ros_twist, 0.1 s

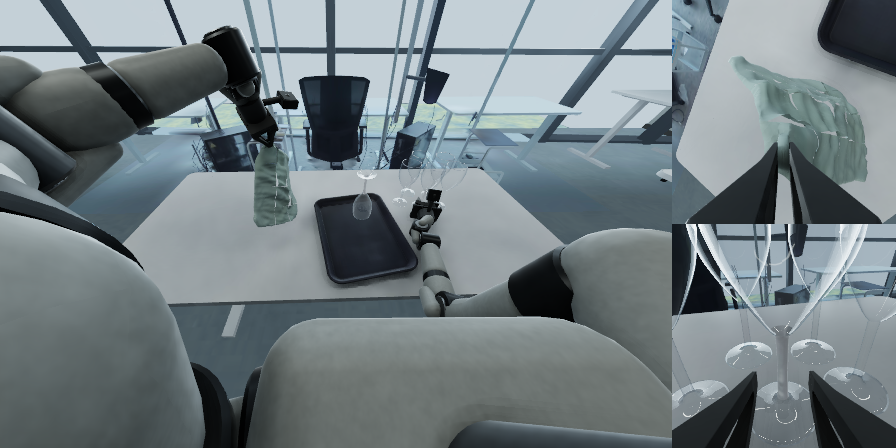R 683 -315 47, 97 -25 -4, -25 -97 0, 40. L 606 247 322, 42 -2 -91, -78 -52 -35, 8. Base. Camera 65 59 547, 69 -1 -72, -1 -100 0

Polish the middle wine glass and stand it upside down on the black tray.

right_twist: {linear: {x: 0.063, y: -0.013, z: 0.016}, angular: {x: 0.00, y: 0.00, z: 0.00}}
right_gripper: {position: 0.040}
left_twist: {linear: {x: 0.000, y: 0.000, z: 0.000}, angular: {x: 0.00, y: 0.00, z: 0.00}}
left_gripper: {position: 0.000}
cmd_vel: {linear: {x: 0.000, y: 0.000}, angular: {z: 0.00}}
